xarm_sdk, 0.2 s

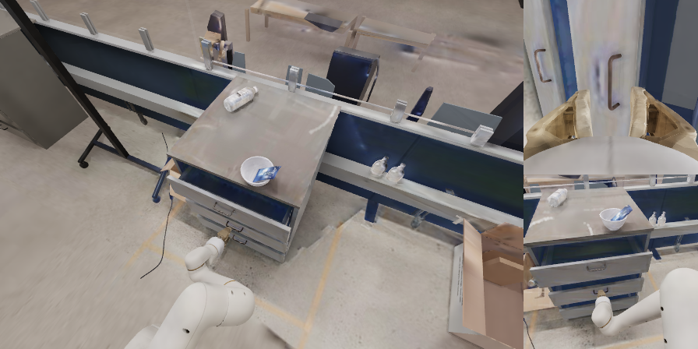R 647 55 -370, 82 12 -56, 55 9 83, 45. Camera 391 -336 814, 46 32 -83, 57 -82 0
arm.set_servo_cartesian([646.7, 55.3, -369.7, 123.9, 0.1, 98.7])
arm.set_gripper_position(219)

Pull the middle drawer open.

arm.set_servo_cartesian([648.0, 55.7, -372.9, 123.9, 0.2, 98.6])
arm.set_gripper_position(213)
